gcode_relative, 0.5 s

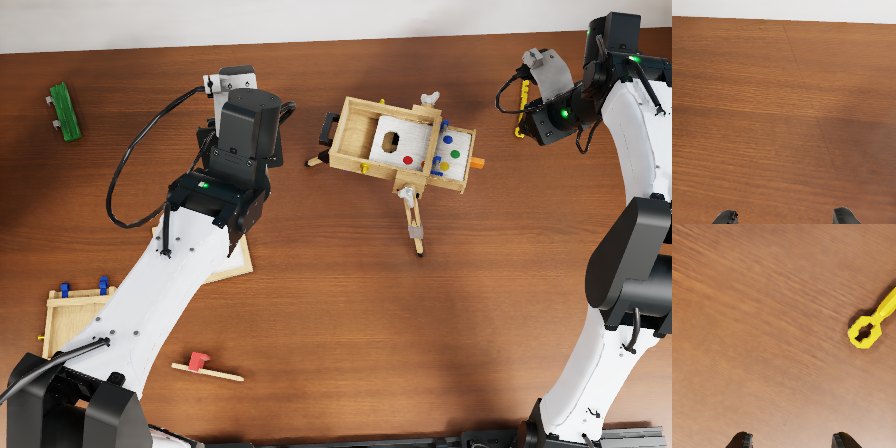R 490 -305 121, 34 19 -92, 42 -91 -3, 26. L 452 148 222, 81 14 -57, 14 -99 -5, 30. Camera 27 32 896, 37 -2 -93, -5 -100 0

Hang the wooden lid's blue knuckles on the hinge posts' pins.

T1 G91 G1 X15.8 Y-8.9 Z-11.5 A-1.1 B-0.6 C-9.6 S26.3
T2 G91 G1 X2.2 Y53.7 Z-7.6 A-2.3 B6.3 C5.3 S29.8
